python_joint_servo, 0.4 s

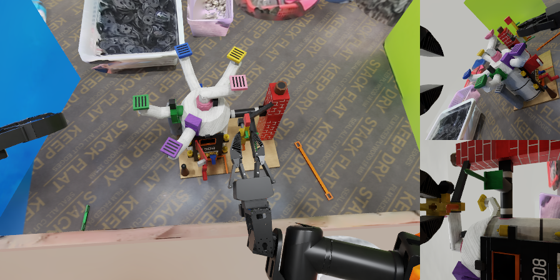R joints -39 -49 81 -126 154 11 73, 459 -79 221, 96 11 26, -12 99 0, 22. L joints 52 83 82 -111 -34 -58 -14, 418 279 373, 61 -66 -44, 34 72 -61, 38. Camera 146 3 873, 42 0 -91, 0 -100 0
right.servo_j([-0.676, -0.852, 1.406, -2.196, 2.684, 0.196, 1.275])
right.gripper.move(0.022)
left.servo_j([0.908, 1.451, 1.431, -1.938, -0.600, -1.017, -0.249])
left.gripper.move(0.038)

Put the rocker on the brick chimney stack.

right.servo_j([-0.685, -0.841, 1.397, -2.172, 2.668, 0.202, 1.263])
right.gripper.move(0.000)
left.gripper.move(0.039)
